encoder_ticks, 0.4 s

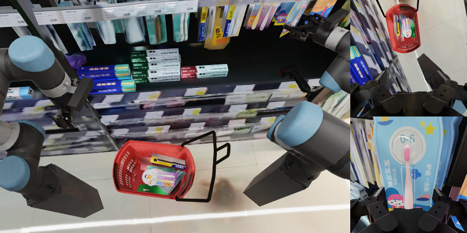R joints -266 -117 140 -157 -19 -44, 467 -505 320, 80 56 -23, 57 -82 -2, 81. L joints -204 -116 100 -75 -90 18, 124 280 324, 0 -1 -100, -94 34 0, 85. Camera -253 -8 1024, 44 -2 -90, -7 -100 -1
-979,721,3637,262,1836,1549,81,-274,733,3185,1197,1022,2251,85

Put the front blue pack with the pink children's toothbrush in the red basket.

-911,559,3619,338,1548,1755,41,-274,733,3185,1197,1022,2251,85
